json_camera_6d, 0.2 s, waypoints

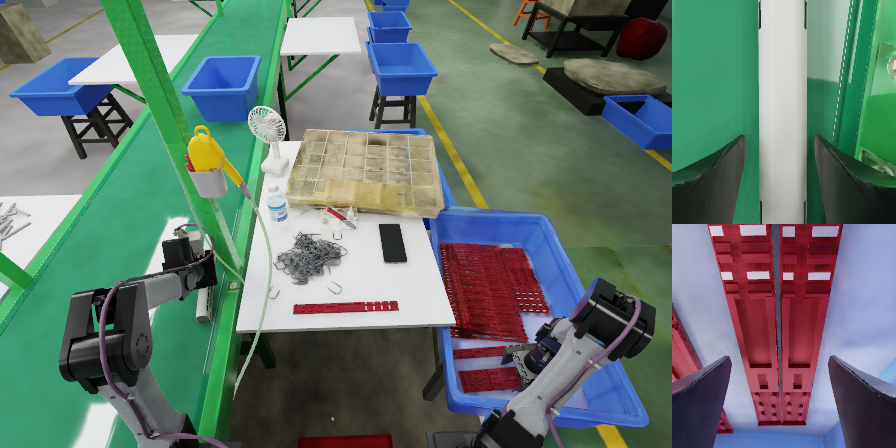R 519 448 928, 8 69 72, 6 72 -69, 73. L -393 161 942, -14 -4 99, 98 -15 13, 50. Camera 816, -1 -69 -73
{"right": {"position": [0.519, 0.448, 0.928], "rotation": [0.995, -0.100, -0.022, 0.058, 0.720, -0.691], "gripper": 0.073}, "left": {"position": [-0.393, 0.161, 0.942], "rotation": [-0.145, -0.987, -0.062, 0.980, -0.152, 0.131], "gripper": 0.050}}

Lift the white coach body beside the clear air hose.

{"right": {"position": [0.519, 0.448, 0.928], "rotation": [0.995, -0.101, -0.020, 0.060, 0.719, -0.692], "gripper": 0.073}, "left": {"position": [-0.393, 0.161, 0.942], "rotation": [-0.146, -0.987, -0.062, 0.980, -0.153, 0.131], "gripper": 0.046}}
